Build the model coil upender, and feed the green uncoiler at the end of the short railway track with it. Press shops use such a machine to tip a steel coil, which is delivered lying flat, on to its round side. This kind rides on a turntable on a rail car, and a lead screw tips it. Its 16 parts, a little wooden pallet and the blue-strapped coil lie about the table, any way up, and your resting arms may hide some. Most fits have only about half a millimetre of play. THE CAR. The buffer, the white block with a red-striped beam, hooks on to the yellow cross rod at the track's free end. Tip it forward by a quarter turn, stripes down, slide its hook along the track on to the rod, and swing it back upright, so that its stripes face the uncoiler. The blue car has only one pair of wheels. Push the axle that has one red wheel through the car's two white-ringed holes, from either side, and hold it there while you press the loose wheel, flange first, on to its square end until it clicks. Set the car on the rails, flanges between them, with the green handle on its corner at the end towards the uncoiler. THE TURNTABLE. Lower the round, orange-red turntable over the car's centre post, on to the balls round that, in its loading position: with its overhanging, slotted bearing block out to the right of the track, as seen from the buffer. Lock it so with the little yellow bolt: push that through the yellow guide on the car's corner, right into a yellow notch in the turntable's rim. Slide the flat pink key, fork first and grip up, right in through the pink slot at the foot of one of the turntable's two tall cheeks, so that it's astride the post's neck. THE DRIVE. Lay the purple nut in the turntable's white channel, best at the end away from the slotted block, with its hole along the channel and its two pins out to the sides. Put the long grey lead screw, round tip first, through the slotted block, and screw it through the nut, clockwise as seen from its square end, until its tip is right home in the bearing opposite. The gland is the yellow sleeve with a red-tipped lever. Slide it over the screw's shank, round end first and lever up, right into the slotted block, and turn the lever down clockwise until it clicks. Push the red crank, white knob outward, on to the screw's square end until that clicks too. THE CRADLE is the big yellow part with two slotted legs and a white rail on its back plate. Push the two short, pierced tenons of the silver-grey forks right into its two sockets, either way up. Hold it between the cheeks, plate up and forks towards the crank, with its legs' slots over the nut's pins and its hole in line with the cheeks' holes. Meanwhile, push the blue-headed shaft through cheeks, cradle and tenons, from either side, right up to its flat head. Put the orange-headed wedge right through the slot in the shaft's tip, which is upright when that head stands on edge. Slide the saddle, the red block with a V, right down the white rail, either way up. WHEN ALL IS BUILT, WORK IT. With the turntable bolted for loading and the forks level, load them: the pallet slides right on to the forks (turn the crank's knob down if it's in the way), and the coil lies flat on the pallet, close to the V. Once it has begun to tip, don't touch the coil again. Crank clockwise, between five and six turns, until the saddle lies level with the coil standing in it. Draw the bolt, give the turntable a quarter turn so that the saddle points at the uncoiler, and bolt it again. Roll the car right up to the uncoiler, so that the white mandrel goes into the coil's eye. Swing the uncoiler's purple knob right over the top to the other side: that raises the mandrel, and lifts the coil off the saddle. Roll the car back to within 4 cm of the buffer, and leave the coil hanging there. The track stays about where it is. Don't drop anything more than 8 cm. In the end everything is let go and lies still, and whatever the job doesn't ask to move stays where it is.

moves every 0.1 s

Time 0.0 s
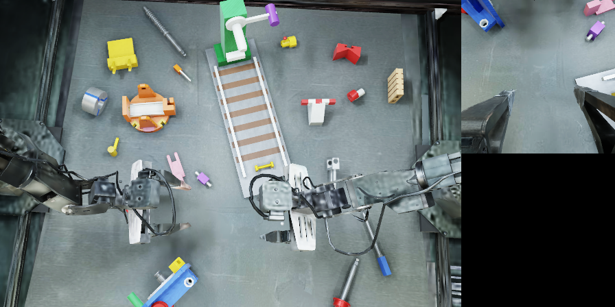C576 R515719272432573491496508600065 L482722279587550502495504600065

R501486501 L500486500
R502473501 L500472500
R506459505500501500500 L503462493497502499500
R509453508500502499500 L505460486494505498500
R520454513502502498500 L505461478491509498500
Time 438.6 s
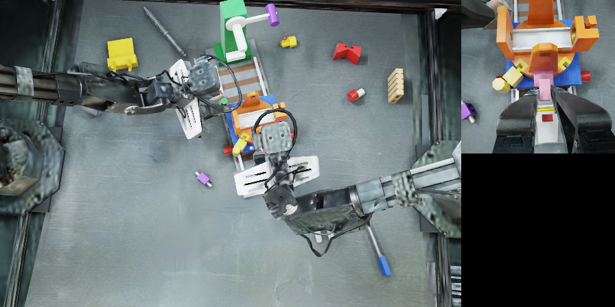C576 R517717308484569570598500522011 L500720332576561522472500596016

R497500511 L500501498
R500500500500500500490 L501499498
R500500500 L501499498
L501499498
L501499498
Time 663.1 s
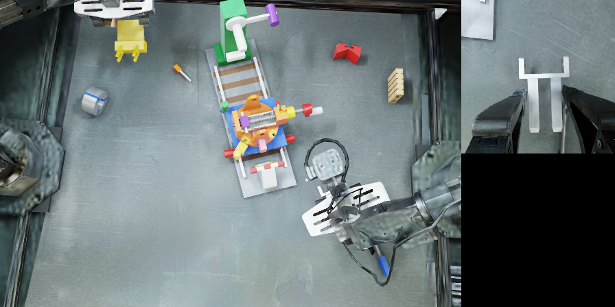C576 R555725284510592537589475537037 L449716376510596525401510501055

R510490511484490491490 L525478492517514493490
R508490509483489493490 L525478491516514493490
R507489508483488495490 L525477489515514493490
R506489507483488497490 L525476488515514492490
R504488507483487500490 L525475485515515492490
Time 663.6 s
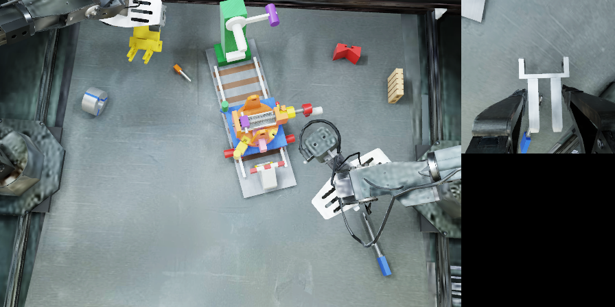C576 R560721288515598515576478561037 L461705372529586543405519525055

R503488506483487501490 L526475483515515491490
R501487506483487504490 L526474480514515491490
R501487505483486506490 L525474479514515491490
R498486506485486508490 L523474476513515491490
R497486506486487510490 L522474474513516490490
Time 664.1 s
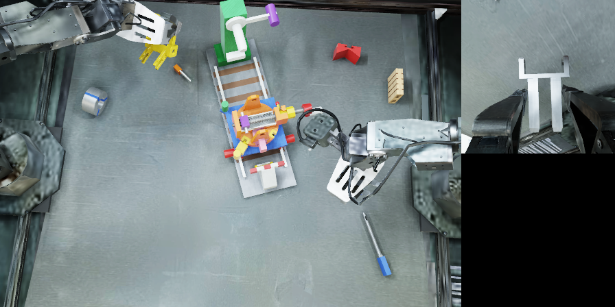C576 R561716291508599494560500580037 L472692364551569551417526549055

R496490504491492507490 L514484481508511494490
R496489504492492509490 L514484480508511494490
R496488504491489511490 L515483477509513493490
R495490504493492509490 L513485480508511494490
R494490505494492510490 L512485477508511494490
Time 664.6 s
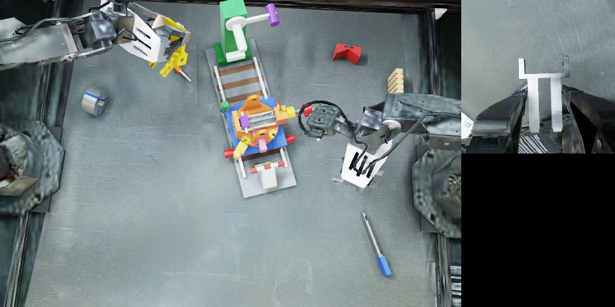C576 R561712293498598482547516587037 L478683355566556549429528564055

R494488504494489512490 L512483473508512493490
R495489505495492511490 L510485477507511494490
R494488506496492512490 L512486474507512494490
R493487506495490514490 L513486471507513493490
R493488506496493512490 L511489474506511494490
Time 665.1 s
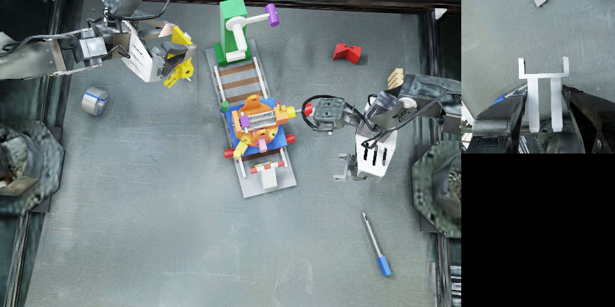C576 R560707295486596475528529592037 L483675344580543542444529578055

R492489507497493512490 L515492473506513494490
R490488507498491515490 L520493471506514493490
R491490507499493513490 L518496474504512495490
R488491509500494513490 L522501475504512495490
R485493509500493514490 L528506475504513494490
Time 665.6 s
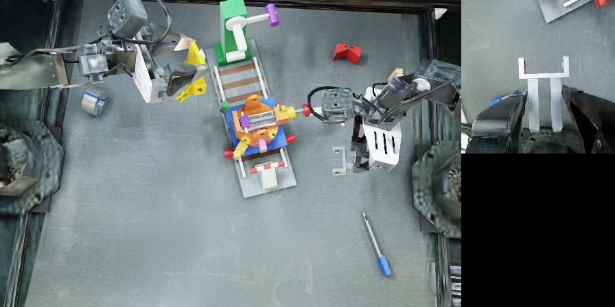C576 R557703298473592471511533594037 L491670334590531530461528588055

R483493510500494514490 L530507476504513494490
R481495513501494514490 L533508478504511493490
R478496515502494515490 L537508480505510491490
R478497516503495515490 L536505482505508490490
R475498521505495516490 L537505486507504487490
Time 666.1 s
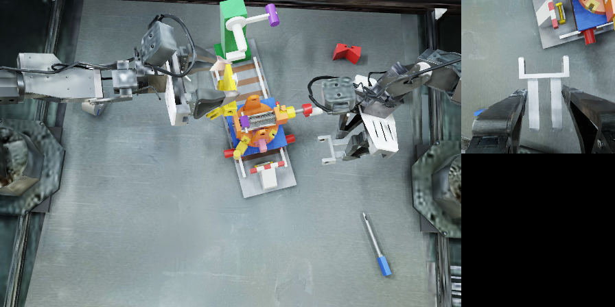C576 R551702304458586470493530595037 L505674325597518518478524595055

R472499526506494518490 L539506490509502485490
R479499521504497513490 L528504494506500489490
R479498525506498513490 L522507499507497491490
R478497528508498515490 L518510503509495492490
R480496525507499513490 L514509502507495493490
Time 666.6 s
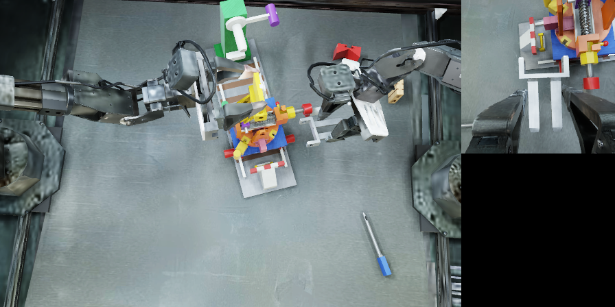C576 R543703313444579475480517597037 L516678323598501521479515597055

R483497524506501510490 L509509501505496495490
R485497521506500509490 L506510501504497496490
R486497522506500509490 L504511501504498497490
R487496520505501508490 L503508501503498498490
R490495515503501506490 L502505499
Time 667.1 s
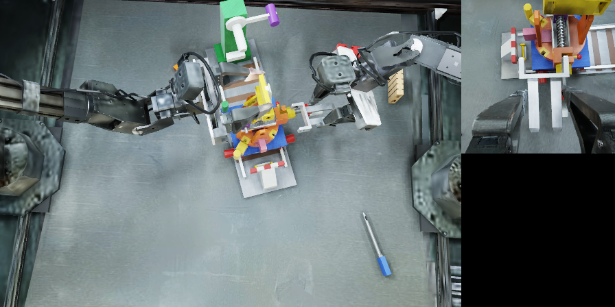C576 R539704320437575479477507597037 L518682325597495525475512596055

R491495513503502504490 L501502498
R490495513503501504490 L501499498
R489495513504501505490
R490496512503501505490 L500500498
R490495513503502505490 L501499498
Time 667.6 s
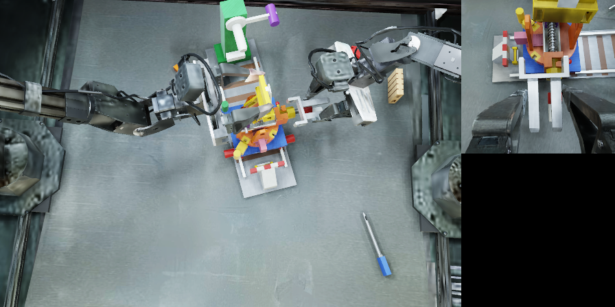C576 R537704323434573482476503597037 L518682324597495526475512596055

R491495513503501504490 L501500498
R492495511503501504490
R493495508502502503490 L501499498
R494495506501502502490
R495495505 L501499498
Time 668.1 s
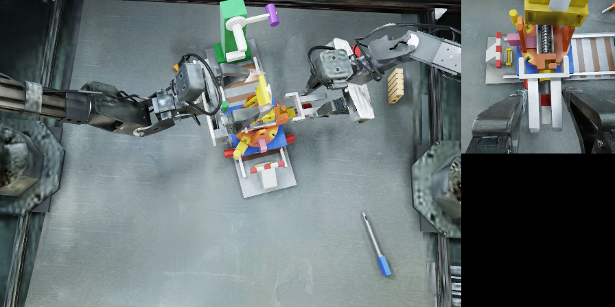C576 R537704325433573484476500597037 L518682325597496526475512596055

R495495504 L500499498
R495494504 L501498498
R495494505 L501499498
R495495504 L501498498
R495495504 L500499498
R495494504 L501499498
R494494504 L501499498
R495495504 L500499498
R495495504 L500499498
R495494504 L501499498
R495494504
R495495504 L500499498
R495495504 L500499498
R495494504 L501499498
R495495504
R495495504 L501499497
R495495504
R495494504 L500499498
R495495504 L500499498
R496496503 L500499497
R496496503 L500499498
R496496504 L500500499
R496496503 L501500495502500501490
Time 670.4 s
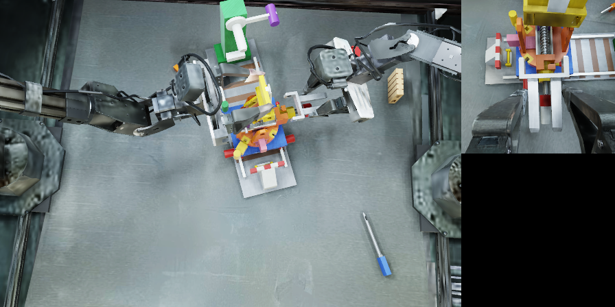C576 R536704325433572484476500597037 L518682325597496526475512596055

R496496503 L502501493503500502490
R496496503 L503503491502500503490
R496497503 L502504493
R496496504 L501505496
R496496503 L501506498
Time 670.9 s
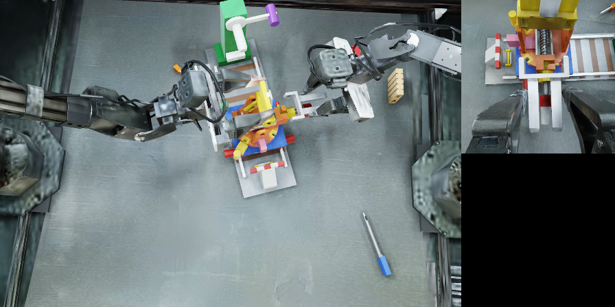C576 R536703325433572484476500597037 L519684323597498526474510596055

R496496503 L501503499
R496496503 L500502498
R497497502 L500500498
R496496503 L500501497
R496497503 L500501498
R496497503 L500501498
R497497503 L500501497
R496497503 L499501498
R497497503 L500501498
R496496503 L500500498
R496496503 L500501498
R496497503 L500501498
R497497503 L500501498
R496496503 L500500498
R496496503 L500501498
R496496503 L499501498
R496497503 L500501498
R497497502
R497497502 L500501497
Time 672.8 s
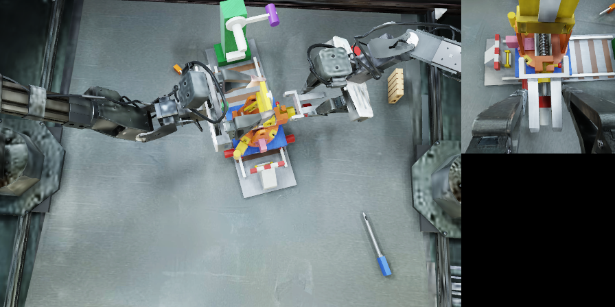C576 R536703325433572484477499597037 L519685323597498526474509596055

R498498501 L499501498
R498498502 L499501498
R498498502 L500500498
R498498502
R498498502 L500499498
R498497502 L500501498
R498498502 L499503498
R498498502 L499505499
R498498502 L499505500501499499490
R498498502 L499507500
R498497502 L498507500500499498490
R498498502 L498508500
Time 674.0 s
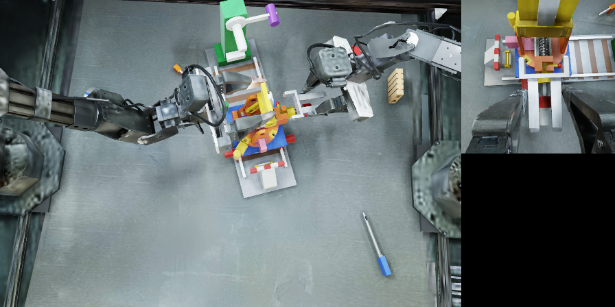C576 R536703325432572484477499597037 L519686323596495527474509596055

R498498502 L497507500
R498498502 L498505499
R498498502 L498504499
R498498502 L498504499
R499498502 L498504500
R498498502 L498502499
R498498502 L498504500
R498498501 L498503500
R498498502 L498503499
R498498502 L498503500
R498498502 L498503499
R498498501 L498503500
R498498502 L498504500
R498497502 L498503500
R498498502 L498504500
R498498501 L498503500
R498498502 L498503499
R498498502 L498504499
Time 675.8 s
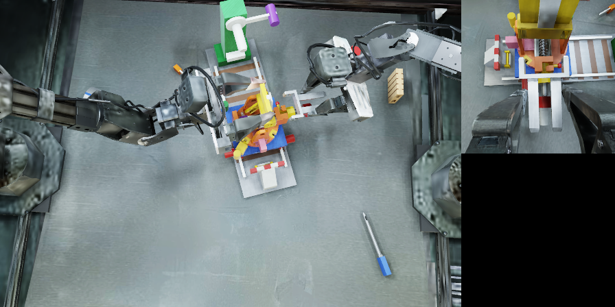C576 R536703325432572484477499597037 L519687323596495527473509596055

R498498502 L499501500
R498498502
R498498502
R498498501 L499502500
R498498502
R498498502
R499498501
R499498501 L499501500
R499499501 L499500502
R499499502 L499499503
R499498501 L499499504
R499499501 L499499506
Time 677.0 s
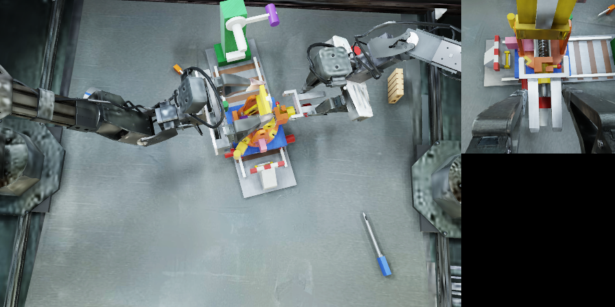C576 R536703325432572484477499597037 L519687322596495526474509596055

R499498502 L498499506
L498499507
R499499501 L499499506
R499499501 L499499505
L499498505
L499499505
L499498505
L499499505
L499499505
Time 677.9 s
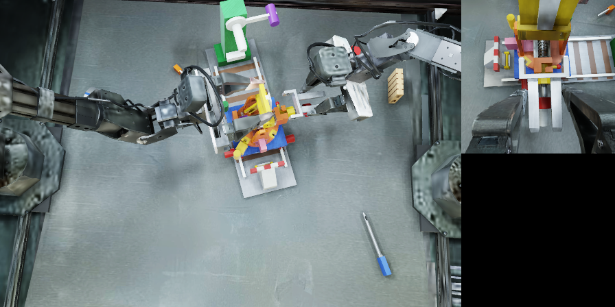C576 R535703325432572485477499597037 L518687323596495526474509596055

L499499504
L499498502
L499499503
L499498502
L499498501
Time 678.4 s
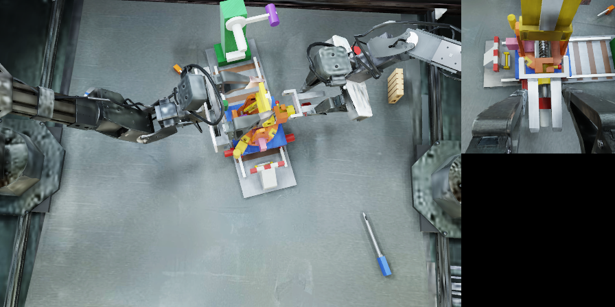C576 R535703325432572485477499597037 L518688323596496527474509596055

hold
L499498501
L499498501
L500498501
L500498501
hold
hold
L500498501
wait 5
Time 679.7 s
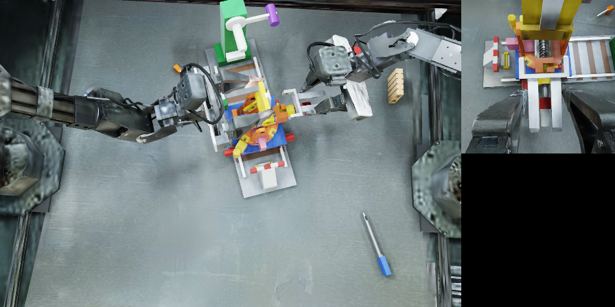C576 R535703326432572485478499597037 L518687324596495527474509596055

hold
hold
L501501499502500500490
L501502498503500501490
L501504497504500502490
L501505496505500502490
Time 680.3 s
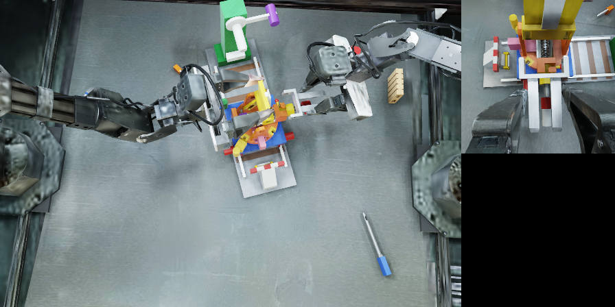C576 R535703326432572485478499597037 L518687324596495528473506596055

L502508495505500503490
L502508494506501502490
L502510493504501502490
L501510495
L500512495
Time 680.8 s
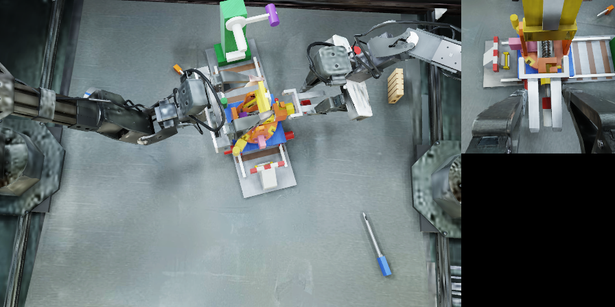C576 R535703326432572485478499597037 L518687324596494528472501596055

L500512495
L500512495
L500511496
L500510496
L500509496
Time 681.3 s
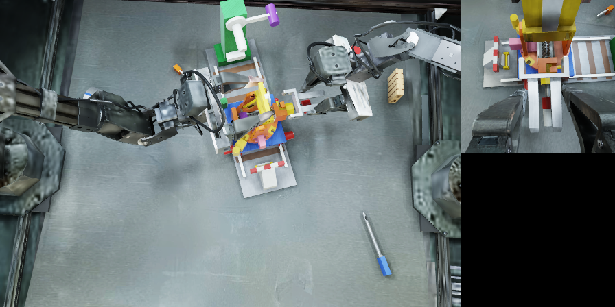C576 R535703326432572485478499597037 L518688324596494528472501596055

L500509496
L500509496
L500509496
L501508496
L501508496
L500509496
L501508496
L501508496
L500509496
L500509496
L501509496
L501508496
L501508496
L501508496
L500509496
L500506497
L501503497
L500502497
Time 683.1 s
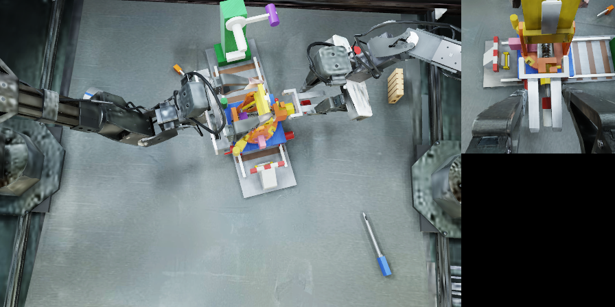C576 R535703326432572485478499597037 L518690323596495528472501596055

L501503496
L501502496
L500502496
L499502498
L498503498
L498504498
L497504499
L497503499
L497504499
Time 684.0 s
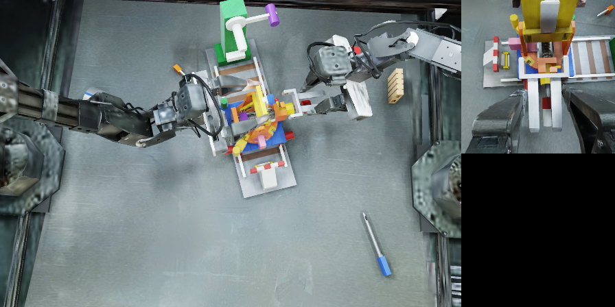C576 R535703326432572485477499597037 L517691323596495527473500596055

L497505499
L497505498
L496506498
L496506498
L497504499
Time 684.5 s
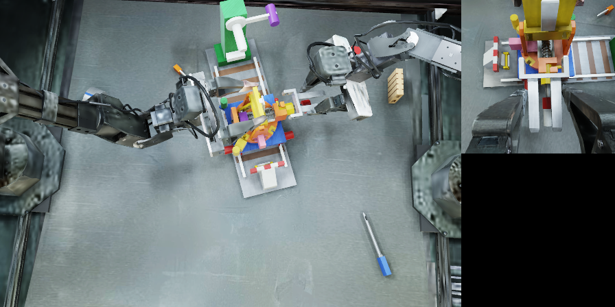C576 R535703326432572485477499597037 L516692323596495527473500596055

L499503499
L500503499
L500503499
L499503499
L500502499
L500503499
L500503499
L500503499
L499502499
L500503499
L500503499
L499502500
hold
L500502499
L500503499
L500503499
L499502499
L500502499
L500503499
L500502499
L499502499
L500503499
L500502499
L500502499
R498501501501500495490 L500503499
R497503502503500489490 L500503499
R494503503505499485490 L500501498
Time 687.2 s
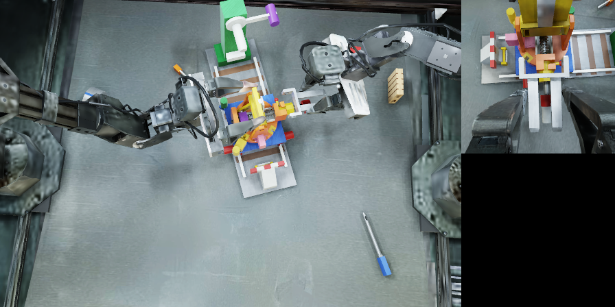C576 R535704327438577486478500598037 L516692323596495527473500596055

R493503503506499484490 L500503499
R494503503506499483490
R494502504506499484490 L499502499
R491501502504499490490
R489499500503499496490
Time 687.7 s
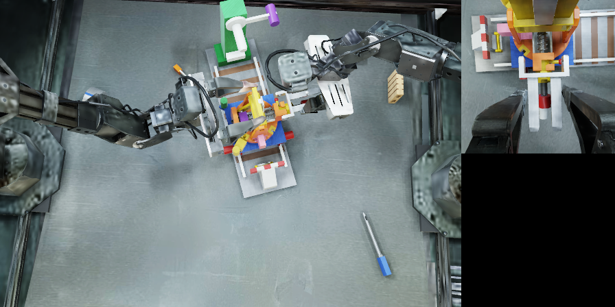C576 R533706327457590490477499597037 L516692323596495527473500596055

R488498499 L500502499
R490498498
R490498499 L500502499
R490497499
R489497499
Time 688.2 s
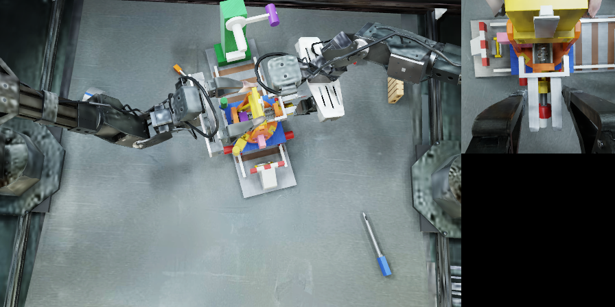C576 R529706326458590491476499597037 L516692323596495527473500596055

R490497499
R492497499
R495496500 L500502500
R496496501
R497497501
R497497501
R497497500
R497497500
R497496501
R497496501
R497497500
R498497501
R497496501
R498497500
R497496500
R497496501
R497497500
R498497501
R497496500
R497496501
R497497500
R497497500
R497497501
R497496501
R497496500
R498496501
R496498500
R495499499
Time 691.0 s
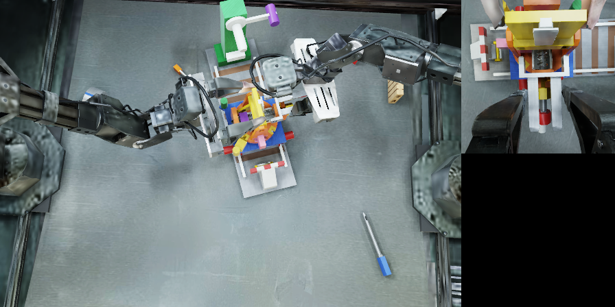C576 R528707326458590491476499597037 L516693323596495527473500596055

R494499499500501502490
R494499499500501503490
R493498498
R493499498
R493499497
